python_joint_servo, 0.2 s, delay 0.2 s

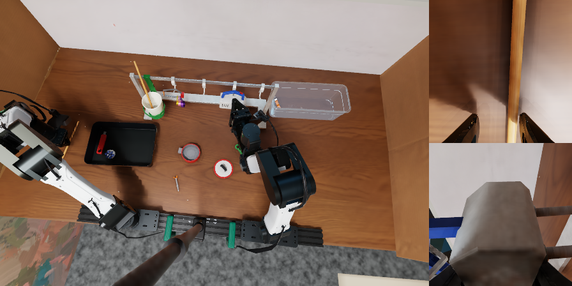R joints 23 111 34 72 1 93, 444 -85 147, 94 33 -9, -10 1 -100, 41. L joints 52 132 100 -58 0 56, 266 600 20, 1 2 -100, -7 -100 -2, 28. Camera 17 -44 871, 34 2 -94, 10 -100 1
right.servo_j([0.401, 1.942, 0.601, 1.258, 0.023, 1.625])
right.gripper.move(0.041)
left.servo_j([0.906, 2.308, 1.747, -1.007, -0.005, 0.972])
left.gripper.move(0.028)

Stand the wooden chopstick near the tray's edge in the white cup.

right.servo_j([0.400, 1.948, 0.600, 1.267, -0.001, 1.613])
right.gripper.move(0.000)
left.servo_j([0.902, 2.309, 1.718, -1.004, -0.003, 0.971])
